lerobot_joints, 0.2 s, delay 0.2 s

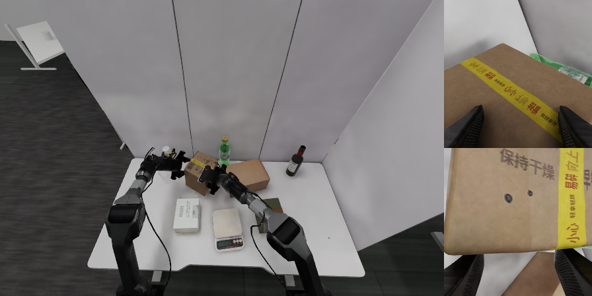R joints 43 129 -113 -13 40 -22, 464 77 158, 54 36 -76, 83 -38 41, 59. L joints 4 117 -96 -49 50 -26, 522 208 167, 47 -57 -67, 63 -32 71, 61. Camera -42 19 956, 66 2 -75, 4 -100 1
{"right_j1.pos": 42.5, "right_j2.pos": 129.3, "right_j3.pos": -112.6, "right_j4.pos": -13.2, "right_j5.pos": 40.1, "right_j6.pos": -22.4, "right_grip.pos": 60, "left_j1.pos": 4.0, "left_j2.pos": 117.0, "left_j3.pos": -96.1, "left_j4.pos": -49.3, "left_j5.pos": 49.9, "left_j6.pos": -25.9, "left_grip.pos": 62}

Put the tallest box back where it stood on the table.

{"right_j1.pos": 44.0, "right_j2.pos": 130.3, "right_j3.pos": -107.7, "right_j4.pos": -17.5, "right_j5.pos": 26.6, "right_j6.pos": -15.8, "right_grip.pos": 61, "left_j1.pos": 1.6, "left_j2.pos": 120.9, "left_j3.pos": -92.5, "left_j4.pos": -55.3, "left_j5.pos": 49.4, "left_j6.pos": -17.9, "left_grip.pos": 61}
